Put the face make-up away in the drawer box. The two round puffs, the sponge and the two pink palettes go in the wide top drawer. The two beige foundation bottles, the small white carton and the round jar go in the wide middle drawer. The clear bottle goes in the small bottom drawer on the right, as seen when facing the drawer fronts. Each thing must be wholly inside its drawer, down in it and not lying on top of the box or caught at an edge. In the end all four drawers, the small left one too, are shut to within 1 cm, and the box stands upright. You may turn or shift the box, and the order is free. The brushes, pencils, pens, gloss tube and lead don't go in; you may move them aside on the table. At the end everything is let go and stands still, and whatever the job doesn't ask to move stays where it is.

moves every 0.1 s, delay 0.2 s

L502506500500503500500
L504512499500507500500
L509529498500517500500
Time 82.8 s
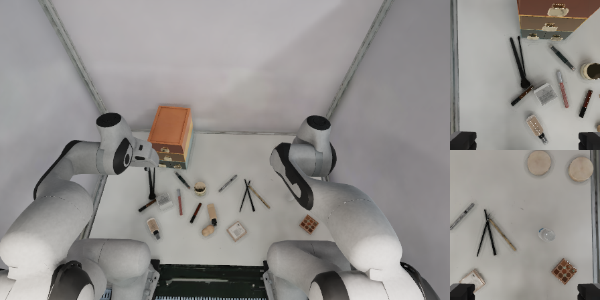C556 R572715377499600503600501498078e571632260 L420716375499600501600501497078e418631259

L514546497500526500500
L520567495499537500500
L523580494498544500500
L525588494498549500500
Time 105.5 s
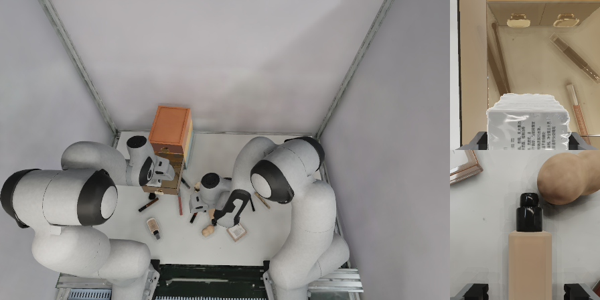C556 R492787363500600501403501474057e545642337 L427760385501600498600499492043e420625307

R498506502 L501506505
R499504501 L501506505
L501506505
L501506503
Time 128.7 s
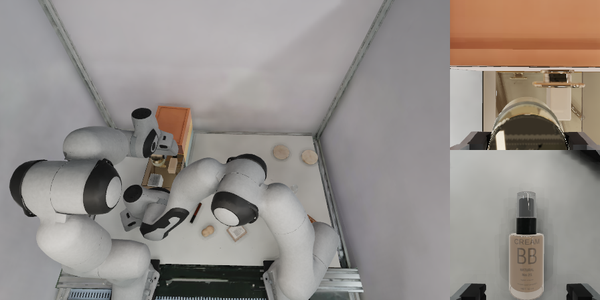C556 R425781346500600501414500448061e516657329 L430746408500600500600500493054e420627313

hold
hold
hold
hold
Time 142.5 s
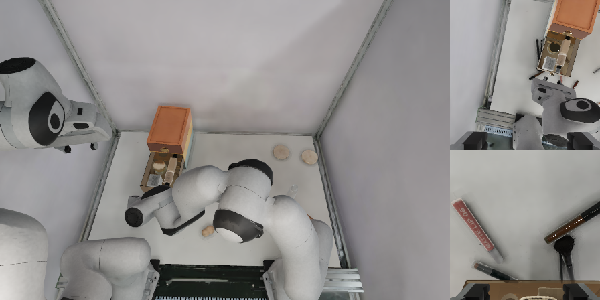C556 R434768367506581558400501509056e517649317 L402653355500600500598500519061e422639245

R492503503
R494504503
R497503502
R499501502
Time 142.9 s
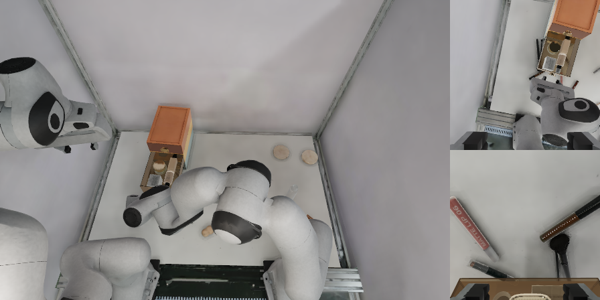C556 R432768368505580560400500509056e516650317 L402653355500600500598500519061e422639245

hold
hold
R501498499
R501499499
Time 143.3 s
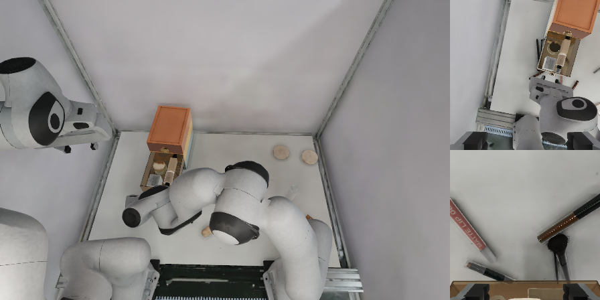C556 R431769369505580560400500509056e515651317 L402653355500600500598500519061e422639245

R501499499
R501499499
R501499499
R501499499
R501499499
R502499505
R503499511
R504499524
R504499535
R504500547
R504502555
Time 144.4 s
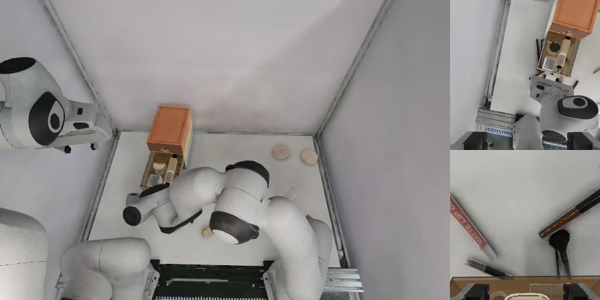C556 R432769371506580560401500510056e515651318 L402653355500600500598500519061e422639245

R503503560
R503504563
R502505562
R501505561
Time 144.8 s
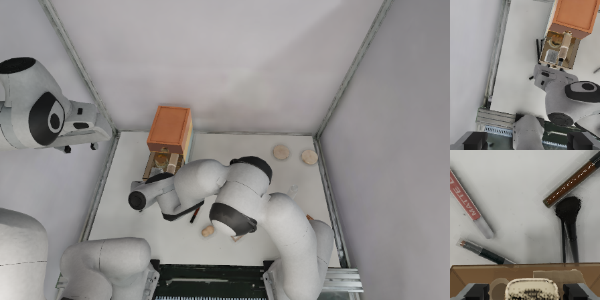C556 R434768386506580560401499511056e516653323 L402653355500600500598500519061e422639245

R500506560
R500506560
R500506555
R499506549
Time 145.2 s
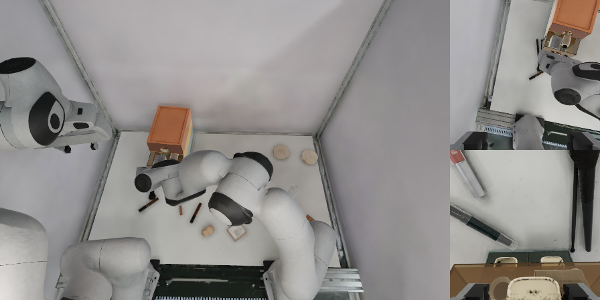C556 R436767403506579561401500510056e516657329 L402653355500600500598500519061e422639245

R498506538
R497506529
R496506518
R496506511
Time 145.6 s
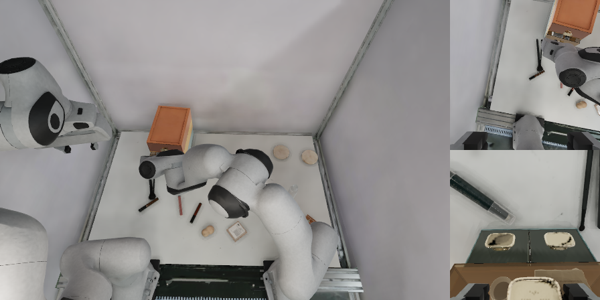C556 R437767417506579561401500510056e516662335 L402653355500600500598500519061e422639245

R496505506
R497505505
R498504504
R499503504
